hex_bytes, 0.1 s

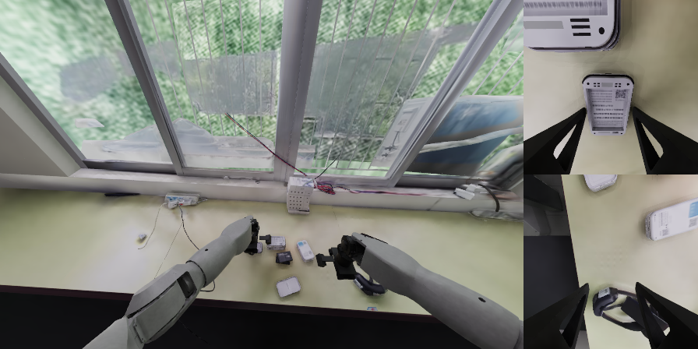R 321 775 292, 0 100 0, 0 0 100, 71. L -58 892 448, 0 100 0, -4 0 -100, 72. Base. Camera 905, 0 64 77, 100 0 0

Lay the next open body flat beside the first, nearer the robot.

80080080080080080033784B8287AF7F0814814324800800800
